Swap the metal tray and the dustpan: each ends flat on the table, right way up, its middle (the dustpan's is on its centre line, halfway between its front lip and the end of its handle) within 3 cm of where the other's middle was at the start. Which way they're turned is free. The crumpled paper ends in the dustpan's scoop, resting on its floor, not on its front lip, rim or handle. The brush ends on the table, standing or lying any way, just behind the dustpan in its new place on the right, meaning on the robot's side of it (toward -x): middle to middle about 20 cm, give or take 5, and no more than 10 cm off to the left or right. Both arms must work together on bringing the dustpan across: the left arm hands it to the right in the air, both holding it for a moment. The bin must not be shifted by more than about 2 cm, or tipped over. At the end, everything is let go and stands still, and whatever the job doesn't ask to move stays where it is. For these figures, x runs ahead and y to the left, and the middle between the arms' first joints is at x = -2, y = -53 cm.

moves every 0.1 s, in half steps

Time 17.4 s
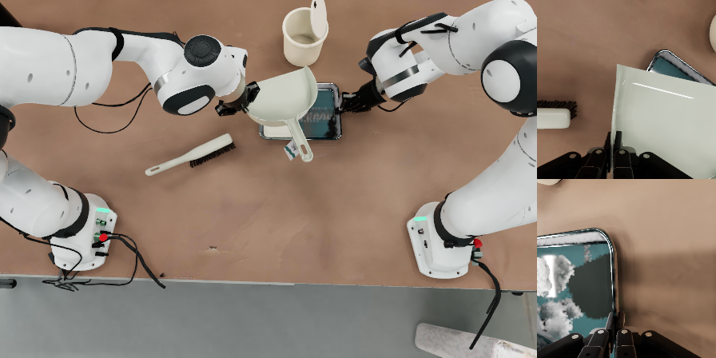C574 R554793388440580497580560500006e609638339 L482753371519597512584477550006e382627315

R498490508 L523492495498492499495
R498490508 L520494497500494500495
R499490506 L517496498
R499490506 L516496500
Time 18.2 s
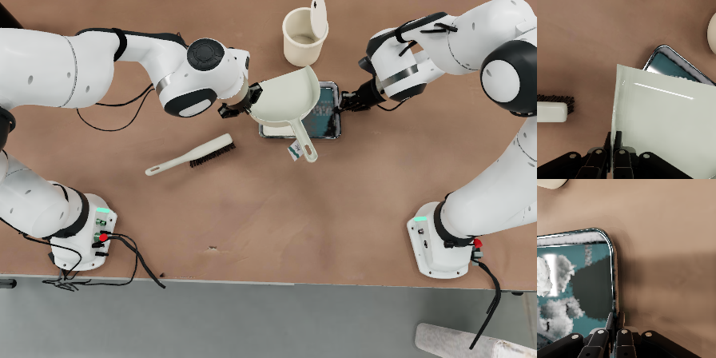C574 R553793389440580498580560500006e609638339 L484752370519597513582477552006e383627314

R501492498 L511498501
R503492499 L508500502
R503494499 L504500502
R504496497
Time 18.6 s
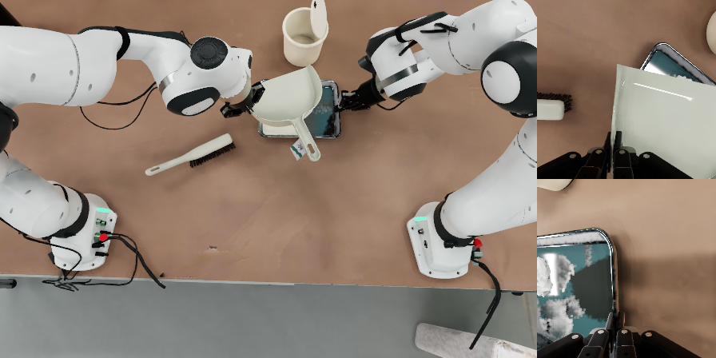C574 R553792390440580499580560501006e609638338 L485752370519597512582477553006e383627315

R505498496
R503500495
R501500494
R500500496
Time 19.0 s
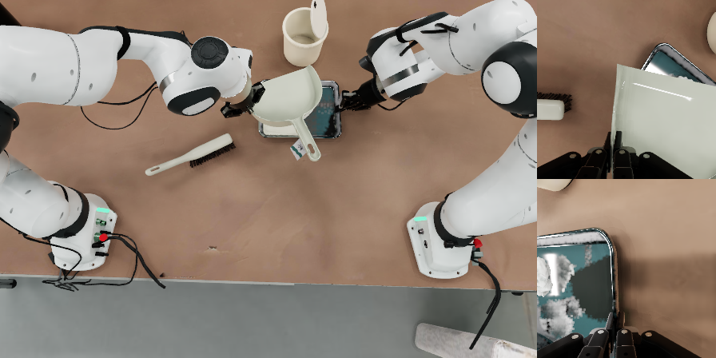C574 R554792390441580499580559501006e609638338 L485752370519597512582477553006e384627316

hold
hold
hold
hold
R500498500500500500524
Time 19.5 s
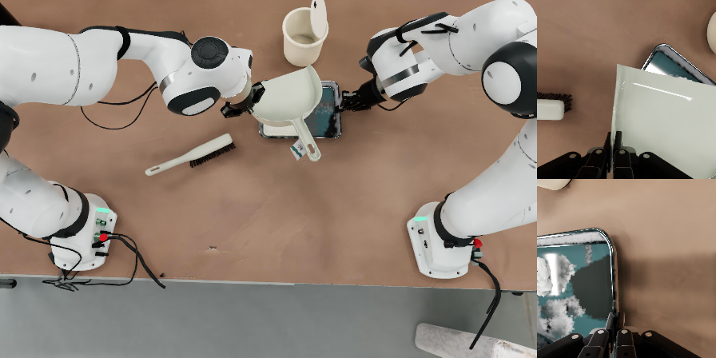C574 R554792389441580499580559501006e609638338 L485752370519597512582477553006e384627316

R500498500500500500524
R501496498500500500523
R504496497500500500514
R523472495498500499505
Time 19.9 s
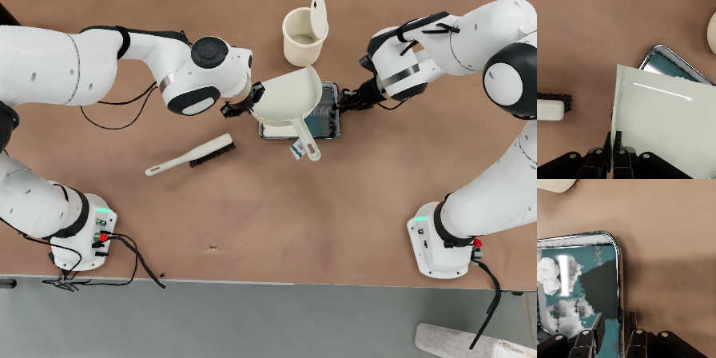C574 R554791390440580499580560501030e610637336 L485752370519597512582477553006e384627316

R542446494
R542410478504498493500
R534382459507496488500
R513364439512492482500
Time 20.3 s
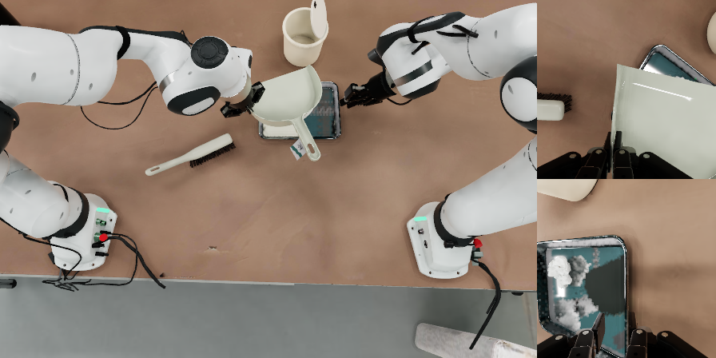C574 R558780389443582501582557504030e613631324 L485752370519597512582477553006e384627316

R499358424515490476500
R488360418520490472500
R488364423522492469500
R489368430525494468500
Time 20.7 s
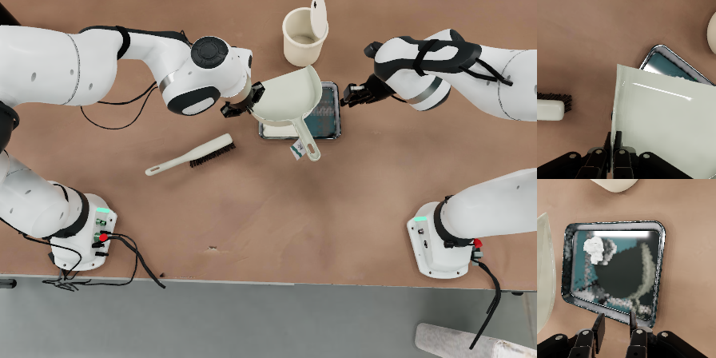C574 R554758379451587504587548514030e618625296 L485752370519597512582477553006e384627316

R490370440526494469500
R484372443525494471500
R479376443524494470500
R464392437524494470500
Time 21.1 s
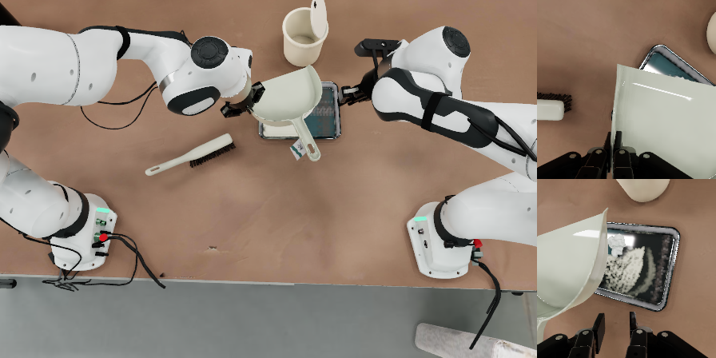C574 R548738369462592513591534524030e624629268 L485752370519597512582477553006e384627315

R452410434525496468500
R443440439522496469500
R435466444518496471500
R434486450516496475500
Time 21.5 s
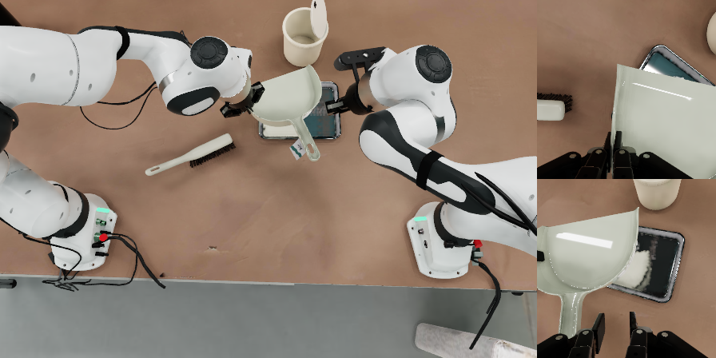C574 R538728358473594523593519531030e626636252 L485752370519597513582477553006e383627315

R433496456513496477500
R435502460510498478500
R440502467508498482500
R453502478507500483500
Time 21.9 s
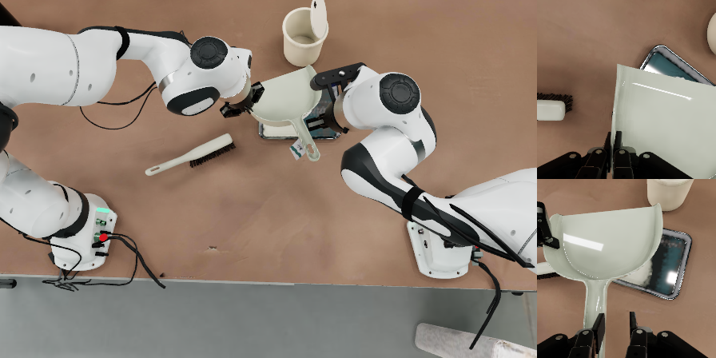C574 R529728350480594529594509534030e624638249 L485752370519597513582477553006e383627315

R460504485505500487500
R466506491505500487500
R470508493502500488500
R472508493501500489500
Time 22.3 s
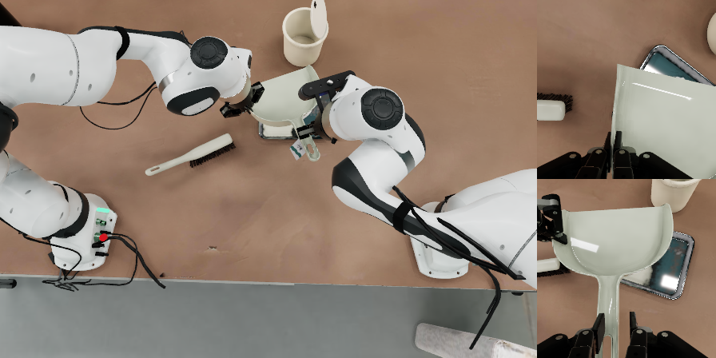C574 R526728347483593532593505535030e622639247 L485752370519597513582477553006e383627315

R473508494501500489500
R475508495501500489500
R479506497500500491500
R482512504499502493500
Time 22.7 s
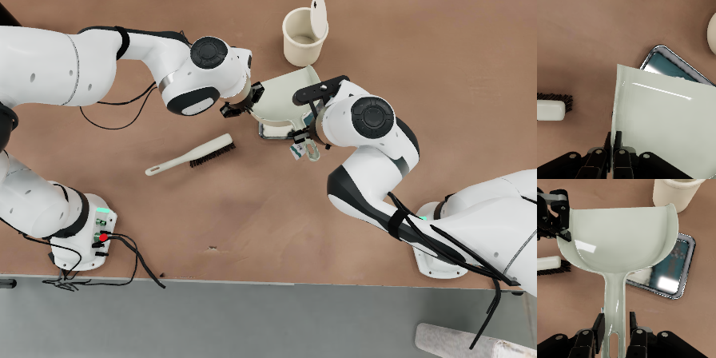C574 R524729345485593533593502536030e621640247 L485752370519597513582477553006e383627315

R484516509497502494500
R485516510497502494500
R485512510497500494500
R484510509
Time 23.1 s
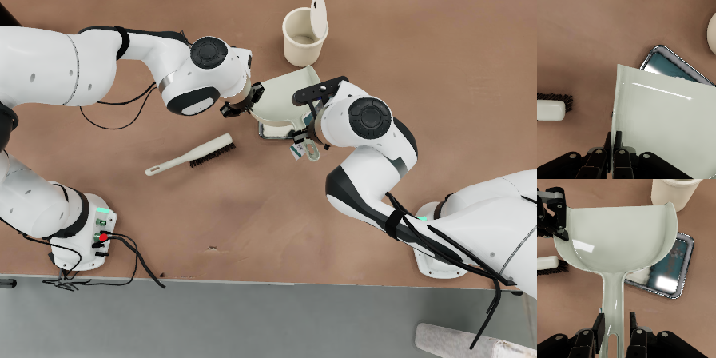C574 R524730346486593533594501535030e620640247 L485752370519597513582477553006e383627315

R483508506
R483508506e476488519
R483508506
R484506505
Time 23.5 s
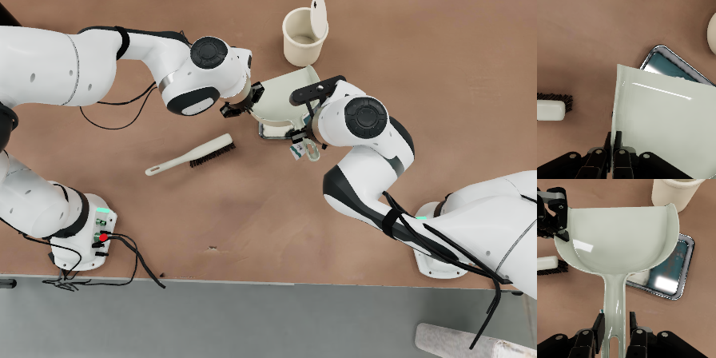C574 R523730346487593533593500536030e619639248 L485752370519597513582477553006e383627315

R489506503
R494504499
hold
hold
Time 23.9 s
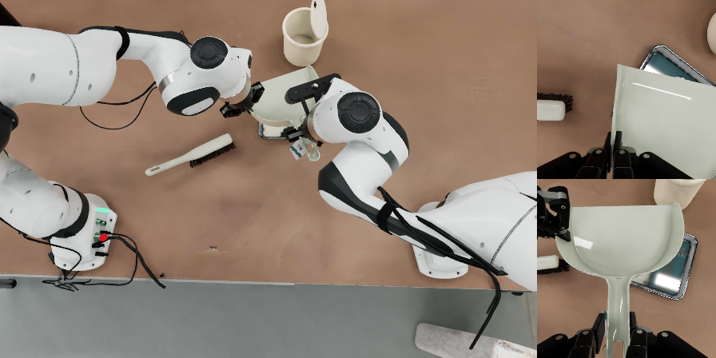C574 R521731347488594531593500536030e617638250 L485752370519597513582477553006e383627315

R504498497
R505498498
R504498500
R504498500
R504498500
R504498500
R504498500
R504498500
hold
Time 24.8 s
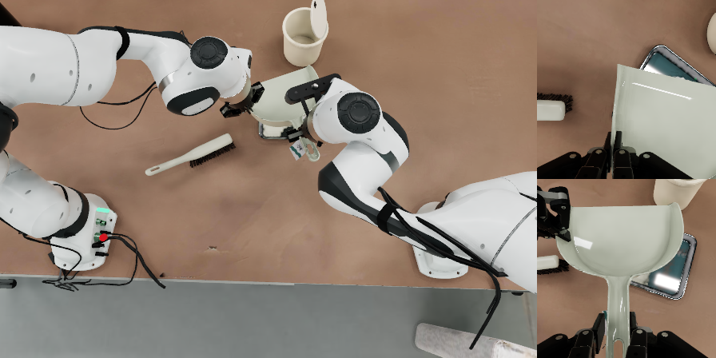C574 R521730347488594532593500536030e617638250 L485752370519597513582477553006e383627315

hold
R503502499
R501504498
hold
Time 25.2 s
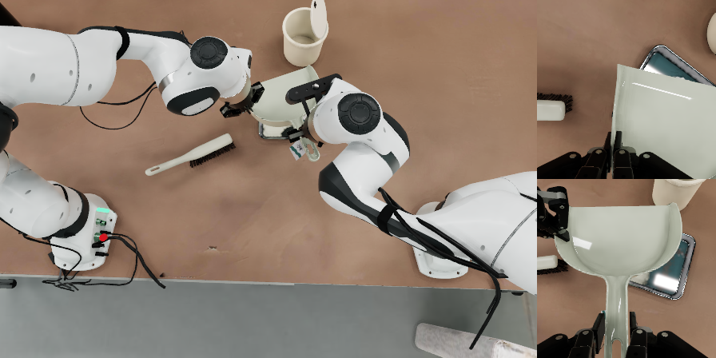C574 R522730347488594532593499536030e617638249 L485752370519597513582477553006e383627315

hold
hold
hold
R497502501501502503532
R495502504501502503532
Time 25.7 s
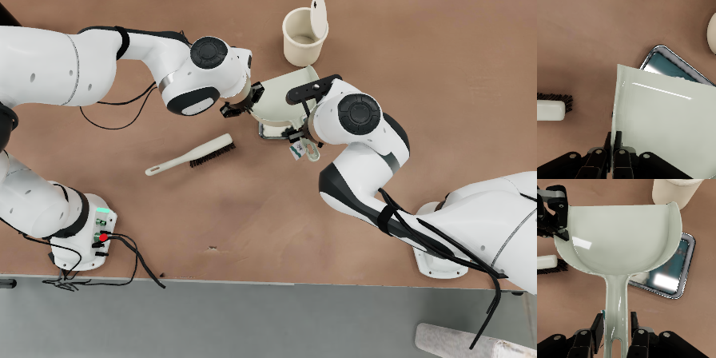C574 R522731346488594532594500535037e617638249 L485752370519597513582477553006e383627315

R491520511501500503529
R486534517501500503520
R484544521501500503511
R483546523
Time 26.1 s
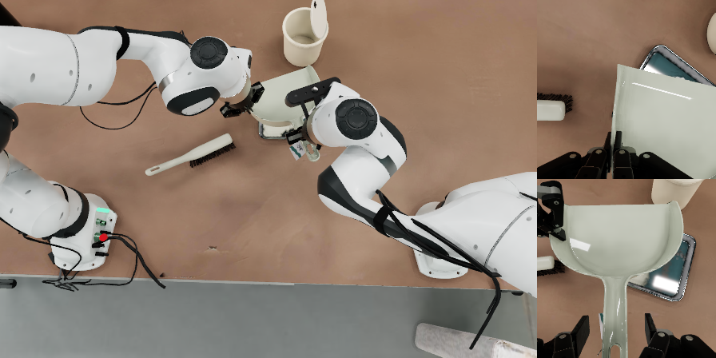C574 R522734348489593534594499535062e615638250 L485752370519597513582477553006e383627315

R481540522
R482532520
R482524515
R483522514
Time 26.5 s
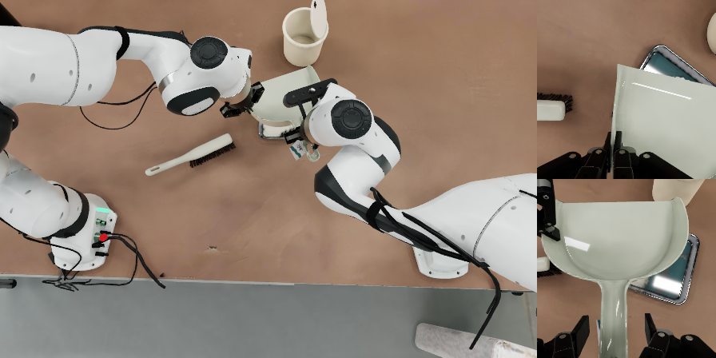C574 R521739349489594534594499535062e612637253 L485752370519597513582477553006e383627315

R484520512
R486522513
R488522514
R488518514
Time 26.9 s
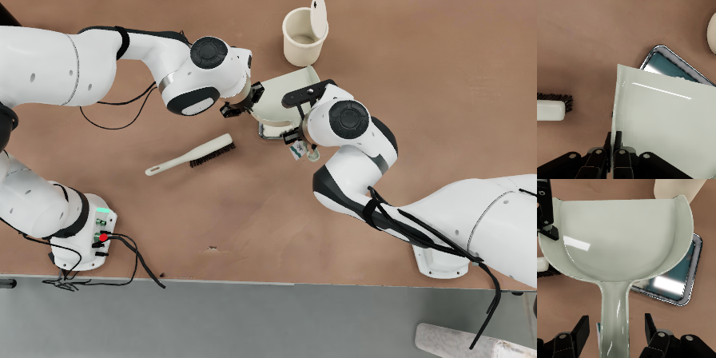C574 R520741350488594533594499535062e611636255 L485752370519597513582477553006e383627315

R489512512
R490508510
R491506509
R491504509
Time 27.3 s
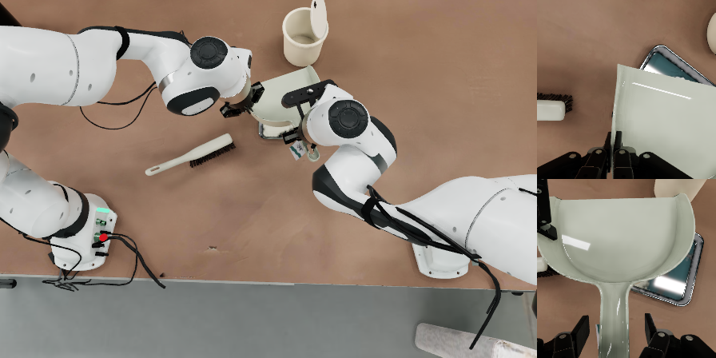C574 R520742350488594533594499535062e610635256 L485752370519597513582477553006e383627315

R491504509
R492504507
R493502505
R495500502
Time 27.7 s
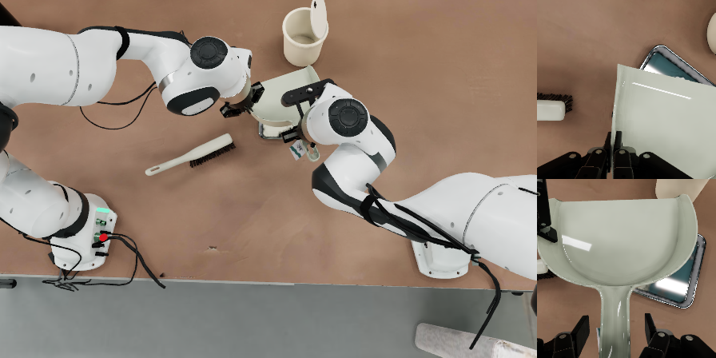C574 R519743351487594533594500535062e609635257 L485752370519597513582477553006e383627315

R496498500
R496496500
R497496501
hold
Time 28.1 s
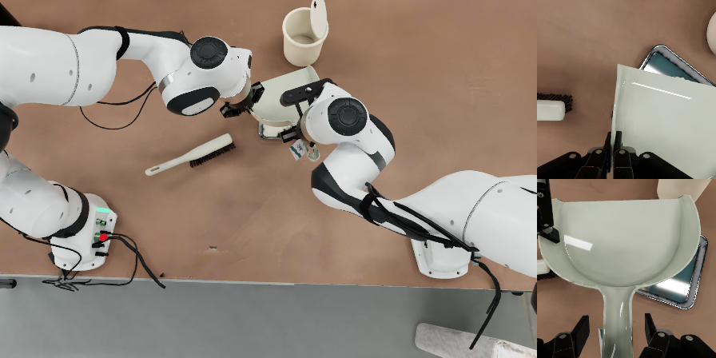C574 R519742351487594533594501535062e609634258 L485752370519597513582477553006e383627315

hold
hold
hold
R503500499500500500460
R503500499500500500460
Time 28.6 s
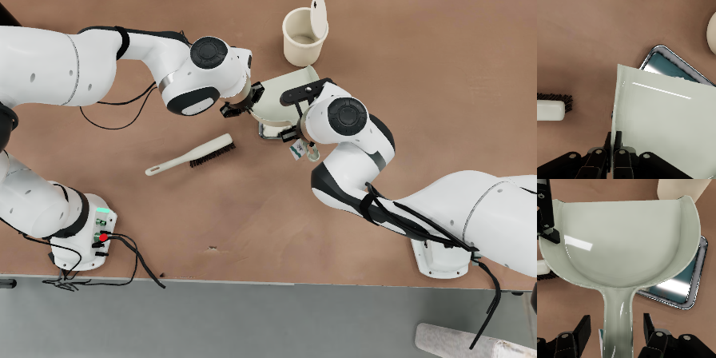C574 R519742352487594533594501535054e609634258 L485752370519597513582477553006e383627315

R503500499500500500460
R503500499500500500460
R503500499500500500461
R501500498500500500470
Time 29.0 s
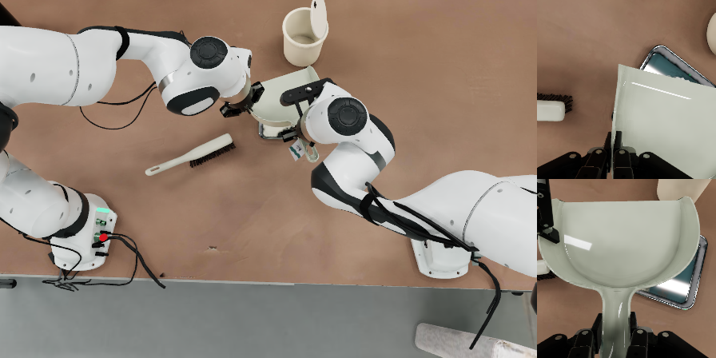C574 R519742352487594533594501535031e609634258 L485752370519597513582477552006e383627315

R501500498500500500470
R501500498500500500470
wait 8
L501500498498500499534
L501498498498500499534
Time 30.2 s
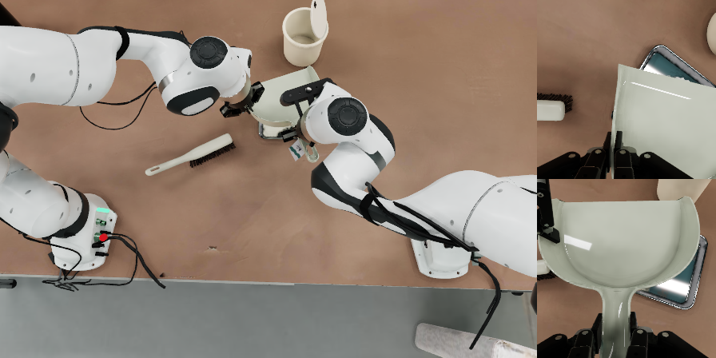C574 R519742351487594533594501535030e609634258 L485752370519597512582477553012e383627315

L499488497500500500533
L495478497499500502523
L488450493499500502513
L478426490
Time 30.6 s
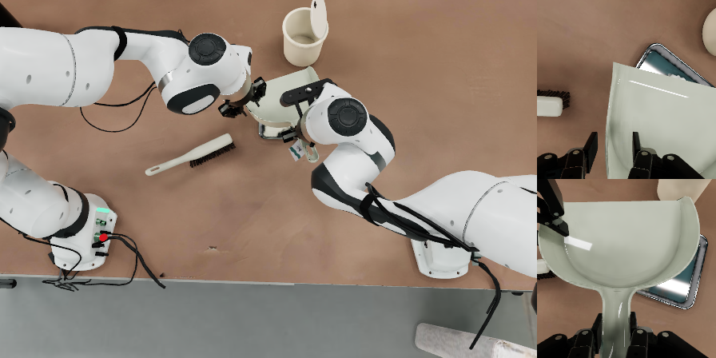C574 R519743351487594533594501535030e609634258 L486749370521597512581476553040e382627313

L475430488
R528478504500494500490 L461424488
R555458508500486500490 L449422485
R576442512502480501490 L423438487
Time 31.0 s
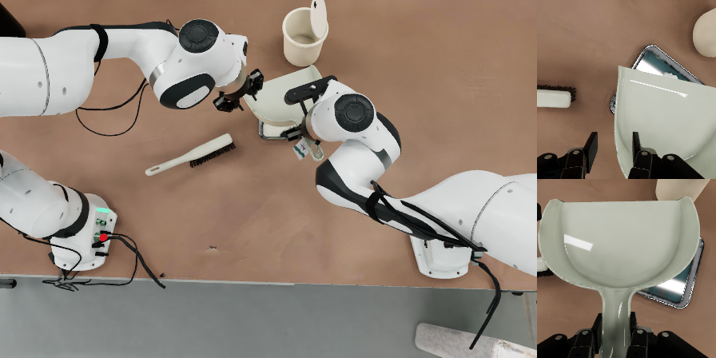C574 R523740352486594531592501538030e613635256 L484737369521597511581476553040e376625305

R584436514502478501490 L400456491
R585438512502478501490 L381476496
R585442515502476501490 L372488496502500505500
R586444518504476502490 L370494495
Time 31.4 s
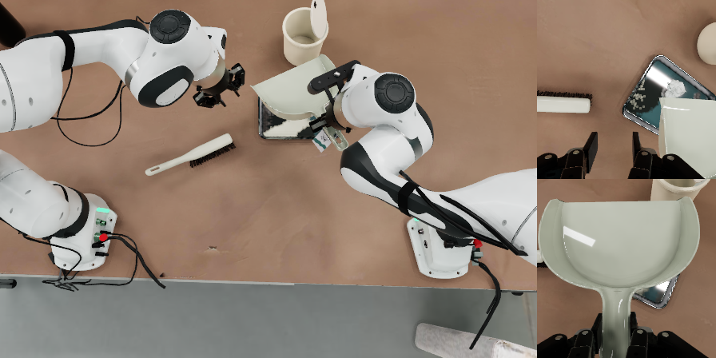C574 R535731355483594530588501547030e624637251 L471732369521597511582476553040e368623295

R585448520502476501490 L372494491
R587458525502476501490 L373494489
R588466530503476499490 L376492489
R588472535503476499490 L377492487
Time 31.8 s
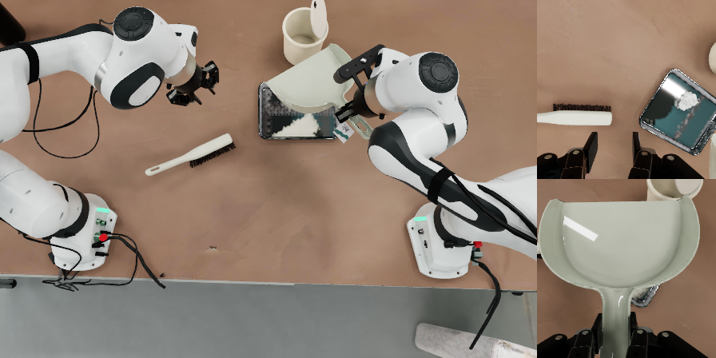C574 R547725359478594527582502557030e631640247 L456730369520597512582476553040e360624285

R590482540504476497490 L382492485
R589490545504474497490 L387494486
R590496548502474496490 L392496484
R588500551502476496490 L407498485
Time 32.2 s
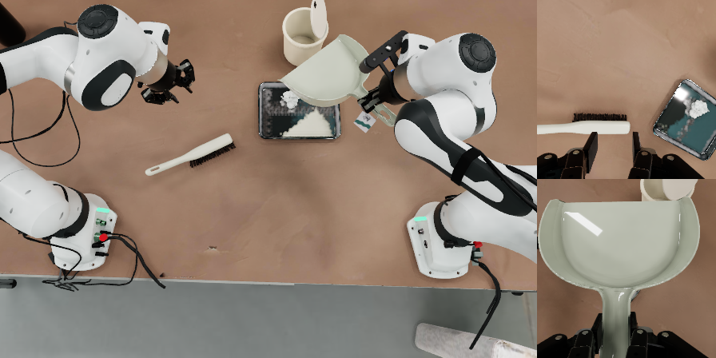C574 R559723365475593525575503566030e635641246 L442728369520597512582476553040e352627277

R587500557502476496490 L421500486
R588500560502476496490 L433502488
R585504565503476495490 L444504490
R583508569501476494490 L452506492
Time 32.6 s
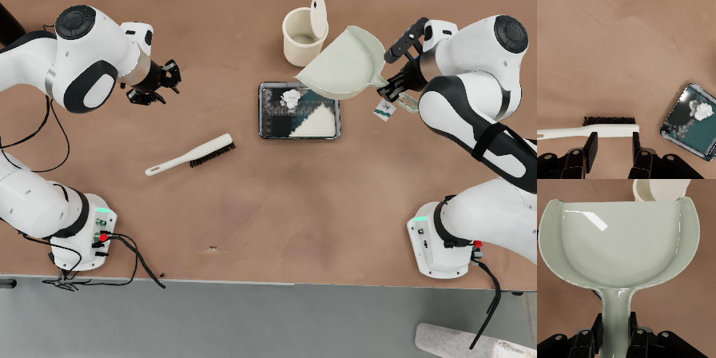C574 R572722373471593524568502574030e637639249 L435727368521597513582476552040e347630271

R579510571498476495490 L455506494
R577518577498476495490 L459506496
R575524580498476495490 L461506497
R571530583498476495490 L463508498
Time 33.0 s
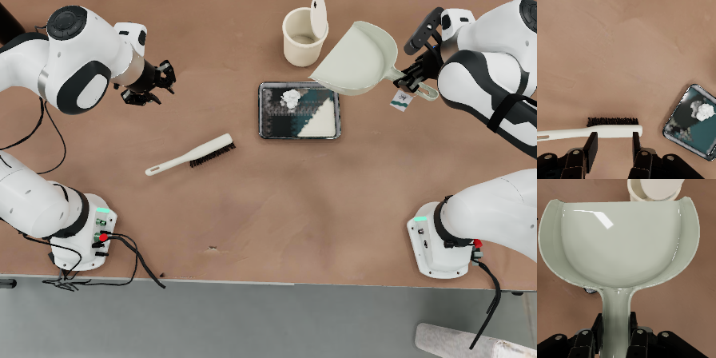C574 R583725380469593520559502581030e636635255 L432727367521597513582475552040e345631269

R568542583500476496490 L467508498
R566550587501476494490 L471508498
R565558586501476494490 L473510499
R566564584501476494490 L476510498499498506500
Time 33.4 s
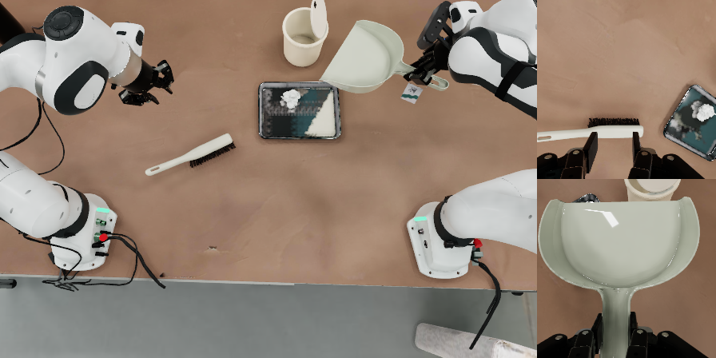C574 R591731388466593516550503587030e635630267 L431727367521597513582475552040e344632268

R566566584501476494490 L476510498499498506500
R564566583503478495490 L479508500
R559568583503478495490 L486504501
R558568582502476496490 L492502502
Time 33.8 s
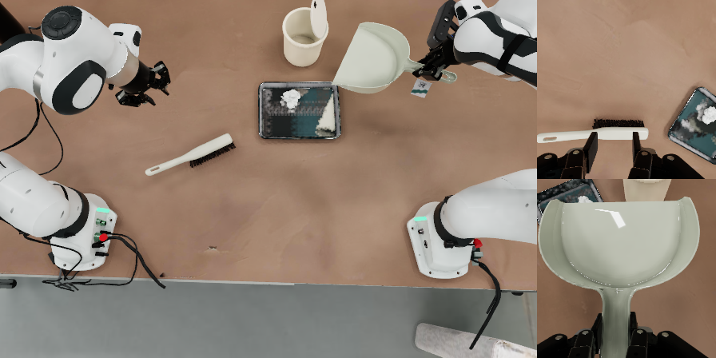C574 R601740396466593513540502592030e634626281 L429728367520597512581477553040e344632267

R555568583502476496490 L496500503
R557568584502478496490
R559570583502478496490
R560572581502478496490
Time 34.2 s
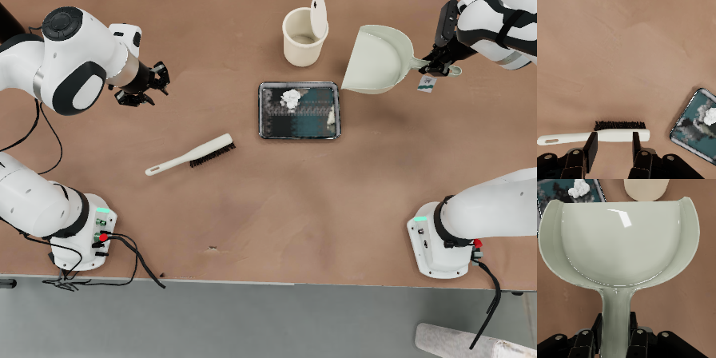C574 R609749404464593509530502595030e631624297 L428728367519597512582477552040e345632267

R563574580502476496490
R564574579502476496490
R565574577500476496490
R563572569500478496490
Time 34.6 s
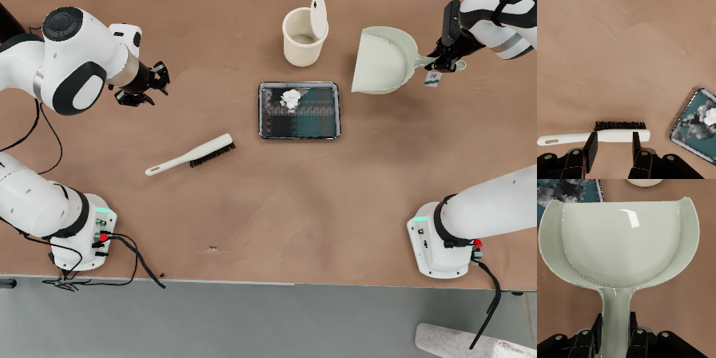C574 R617758412464593507519500598030e628626312 L428728367519597512582478552040e345632267

R556566560499480497490
R552558551499482497490
R544548545498484499490
R538538539498488499490
